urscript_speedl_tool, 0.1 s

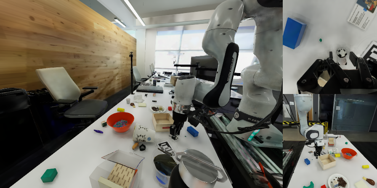R 211 407 427, 0 100 0, -71 0 -70, 50. Camera 428, 1 34 94, 100 -2 0

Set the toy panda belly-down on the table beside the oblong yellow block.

speedl(in_tool([0.000, 0.000, 0.000, 0.00, 0.00, 0.00]), a=5)
rq_move(110)
